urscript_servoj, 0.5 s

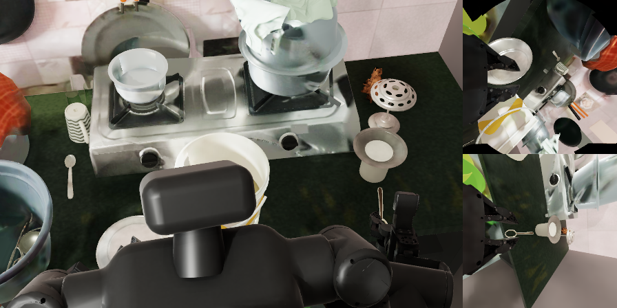R joints 39 -2 -40 -141 -25 50 8, 305 -481 99, 78 -23 -59, -28 -96 0, 39. L joints 45 19 -16 -128 47 -6 12, 332 148 86, 94 -15 -32, 10 -75 66, 41. Camera -350 14 1227, 63 -10 -77, -16 -99 0
servoj([0.6828, -0.0407, -0.7063, -2.4528, -0.4313, 0.8661, 0.1448]) # right
rq_move(163) # right
servoj([0.7821, 0.3301, -0.2757, -2.2266, 0.8141, -0.1048, 0.2178]) # left
rq_move(159) # left

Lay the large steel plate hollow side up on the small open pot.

rq_move(160) # right
servoj([0.7301, 0.2613, -0.3061, -1.6291, 1.5864, -0.2152, -0.8862]) # left
rq_move(162) # left
